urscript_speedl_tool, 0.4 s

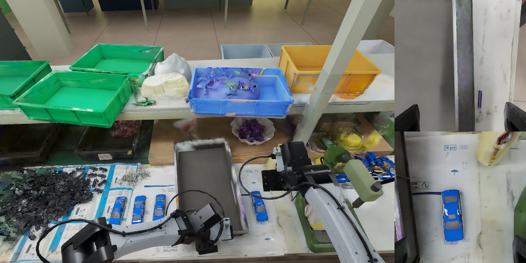R 264 657 393, -1 87 49, 100 0 2, 85. L 34 824 265, 39 90 18, 10 15 -98, 71. Camera 890, -2 71 70, 100 3 0

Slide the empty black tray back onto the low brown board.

speedl(in_tool([0.000, 0.000, 0.000, 0.00, 0.00, 0.00]), a=5) # right
rq_move(34) # right
speedl(in_tool([-0.001, -0.001, 0.000, 0.00, 0.00, 0.00]), a=5) # left
rq_move(174) # left
